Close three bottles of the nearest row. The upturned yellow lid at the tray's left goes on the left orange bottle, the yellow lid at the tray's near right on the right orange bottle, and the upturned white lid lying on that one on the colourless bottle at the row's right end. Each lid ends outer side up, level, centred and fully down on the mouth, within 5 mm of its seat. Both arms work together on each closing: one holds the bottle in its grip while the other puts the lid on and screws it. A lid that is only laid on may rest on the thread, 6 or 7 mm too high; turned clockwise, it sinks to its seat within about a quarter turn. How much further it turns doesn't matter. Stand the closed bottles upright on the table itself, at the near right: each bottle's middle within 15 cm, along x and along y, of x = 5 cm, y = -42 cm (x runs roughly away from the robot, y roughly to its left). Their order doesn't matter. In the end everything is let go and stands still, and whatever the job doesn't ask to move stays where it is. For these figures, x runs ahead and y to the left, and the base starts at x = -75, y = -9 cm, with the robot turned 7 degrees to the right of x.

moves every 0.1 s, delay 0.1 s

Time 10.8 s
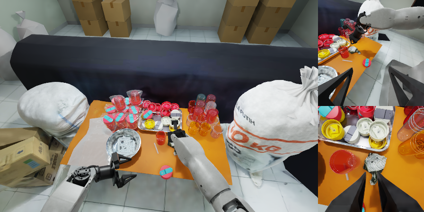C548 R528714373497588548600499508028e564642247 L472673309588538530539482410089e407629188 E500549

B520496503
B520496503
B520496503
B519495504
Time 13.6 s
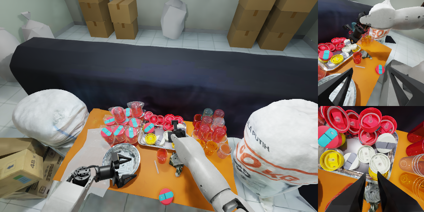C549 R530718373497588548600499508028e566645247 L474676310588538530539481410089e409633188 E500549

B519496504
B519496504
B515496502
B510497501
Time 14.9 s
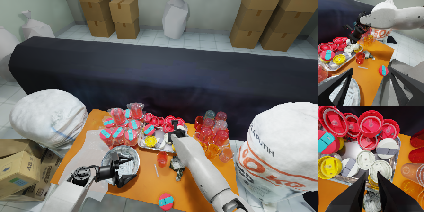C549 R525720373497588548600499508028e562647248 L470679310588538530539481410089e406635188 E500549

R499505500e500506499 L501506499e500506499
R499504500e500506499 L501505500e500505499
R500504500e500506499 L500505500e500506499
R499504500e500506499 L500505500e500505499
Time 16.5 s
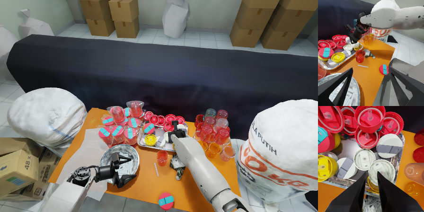C549 R524721370497588548600499507028e560647244 L467679307588538530539481410089e403635186 E500549

Re500503499 Le499502499
Re500503499 Le499502499
Re500503499 Le500502499
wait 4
R496510498
R493519497500500501500
R494521497
R495517498
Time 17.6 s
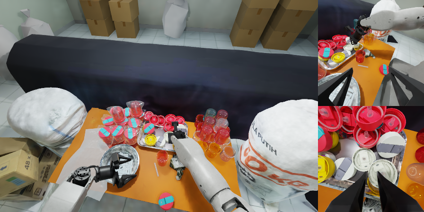C549 R524724372497588548600500507028e561647247 L468679308587538530540481410089e405634187 E500549

R496513501e505499508
R498511502e507498509
R501506503
R508503503
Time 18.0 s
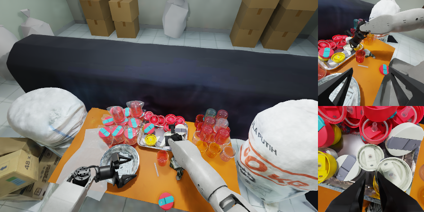C549 R519729370494588548600501509028e561646249 L468679308587538531540481410089e405634187 E500549

R506503501500501499472
R503502501501500500472
R502501501501500500486
R502502500
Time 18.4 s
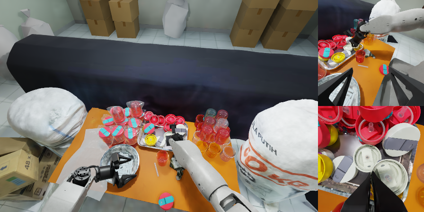C549 R521729371496587548600500508004e561646250 L468679308587538530540481410089e405634187 E500549

R502502500
hold
R500499499
R501496499
R500492497
R500488496
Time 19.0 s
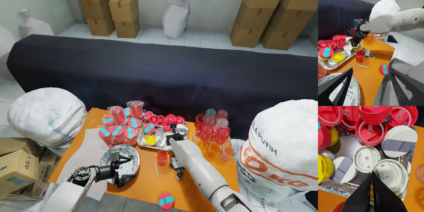C549 R522727372496587549600500508004e562646249 L468679308587538530540481410089e405634187 E500549

R500484492
R500481490e513506489
R500474486500500502497e518507484
R502470484501499503497
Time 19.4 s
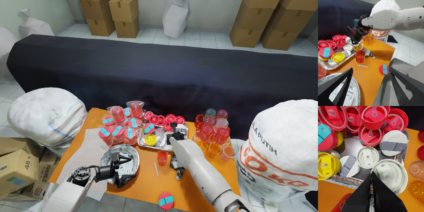C549 R521720369495587549600501508004e565648245 L468679308587538530540481410089e405634187 E500549

R503472485501500504497
R501477479502499508497
R498476475503498513497
R501484479503499511497e530505478
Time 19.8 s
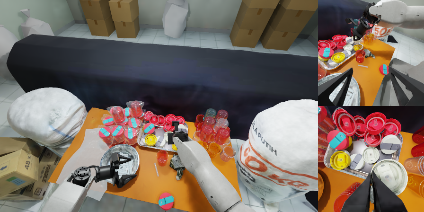C549 R521707363487585552599510509004e571650237 L468679308587538530540481410089e405634187 E500549

R505489480503499512497e535503481
R505487481504498514497
R505480482506499517497
R502486476505499517497
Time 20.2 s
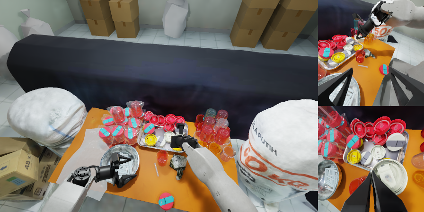C549 R521700356469577555595529513004e582651227 L468679308587538530540481410089e405635187 E500549

R500488472504498518497e531499470 L511503506502505494500
R499487472504498518497e531497471 L522506512504510489500
R503487475505498517497 L529507520505512486500
R503486476505498517497 L528504523505512486500
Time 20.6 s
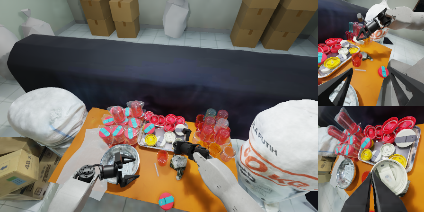C549 R519694346449562559584552518004e593650216 L474681309593529522528480406089e408638193 E500549

R502487475505498517497 L527503524505511486500
R501489473505498517497 L527503524505511487500
R501489472504498518497 L529505522504512486500
R501488473504498518497 L529504522504512486500
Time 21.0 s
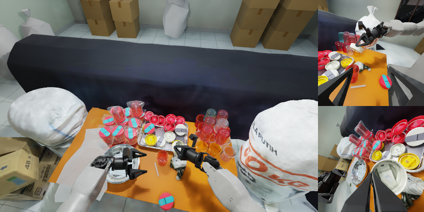C549 R520687337433542561567570525004e599649205 L485683316599509505507483402089e418644210 E500549

R500487474504499518497 L529504523505512486500
R500488474504499518497e500498473 L530504523505512486500
R499490475504499516497 L531502520504510488500e524499550
R500492478503499514497 L531500515503507491500e515496540
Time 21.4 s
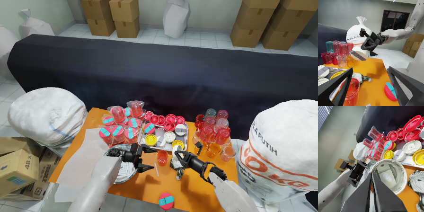C549 R520681328424520562547582532004e601647196 L496686322599490487486489402089e431647229 E500549

R499493483503499511497 L523499510502506494500
R499497490502499506497 L508499510501502497500
R500497493501500505497 L510500503
R500494494502500507497 L511500498e489497503
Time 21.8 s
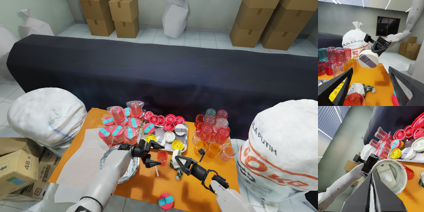C549 R519678321421508561536586535004e601646190 L504685326597483480479493403089e436646240 E500549

R500495493502500507497 L512501495e486496503
R500499493500500505497 L507500496
R499500494500500504497 L500497504
R499498495501500504497 L503497503
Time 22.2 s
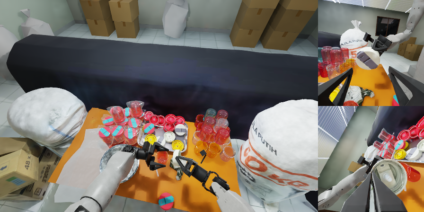C549 R520676319420501561529588537004e601646189 L509685323596483480478491403089e433646240 E500549

R499497495501500504497 L506499499e491497504
R499497495501500505497 L506500498e489496505
R499498496501500504497 L502500499
L497499504
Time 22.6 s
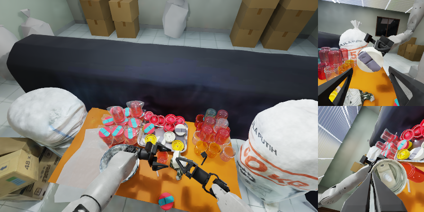C549 R520674318420496560525589539004e601646188 L513685322596483479478491403089e432645241 E500549

L498499503
hold
hold
hold
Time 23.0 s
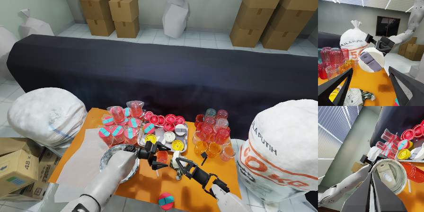C549 R520674317420495560524589539004e601646188 L512685323596483480478492403089e431644242 E500549

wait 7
L508500497501501499500
L515499495501502499500
L516499494
L517498495500502499500
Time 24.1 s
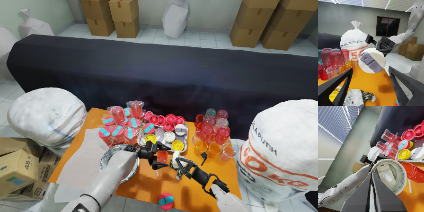C549 R519674317420495560524589539004e601646187 L514684323596483480478493403089e431644242 E500549

L515499495e498498506
L513500495e495497507
L507499498
L502499503
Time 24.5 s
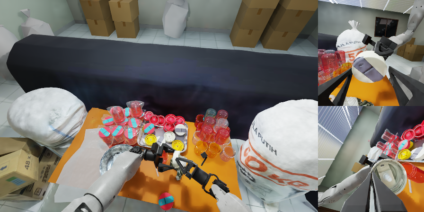C549 R519674317420495560524589539004e601646187 L520683320596482477476493403089e432644243 E500549

L504500501
L508499498
L509500497e497499505
L507500497e496498506
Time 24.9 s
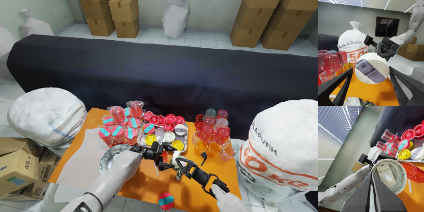C549 R520674317420495560524589539004e601646187 L521682321596482479477493403089e431644243 E500549

L503501498
L498500502
L498501502
hold
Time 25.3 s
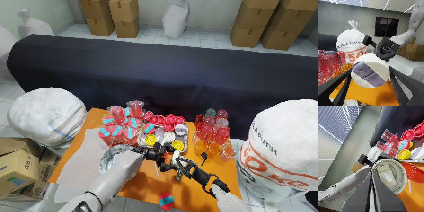C549 R520674317420495560524589539004e601646187 L523682320596482478476493403089e430643244 E500549

hold
hold
L501501500500501500460
L500501500500501500460
L501501500500500500460
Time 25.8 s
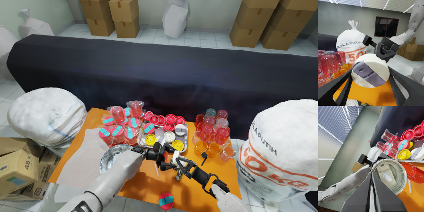C549 R520674318421495561524589539004e601646187 L523682320596482477476493403081e430643244 E500549

L500501500500500500460
L500501499500500500460
R500501500500500500521
R500501500500500500521
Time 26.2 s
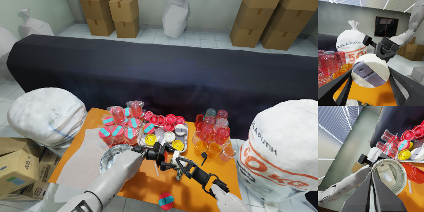C549 R520674318421495561524589539006e601646187 L523682320596482477476493403081e430643244 E500549

R500501500500500500516
hold
hold
hold
